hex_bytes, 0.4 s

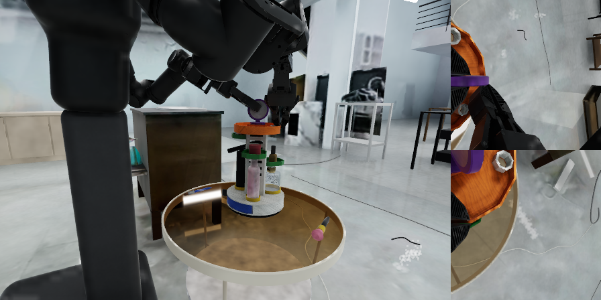R 185 72 773, 15 78 60, 97 0 -24, 3. L 104 19 790, 84 53 9, 11 1 -99, 10. Camera 377, 0 21 98, 100 -1 0

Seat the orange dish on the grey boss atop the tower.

89F7E787C9A27F45D1FFF800800800800800800FFF
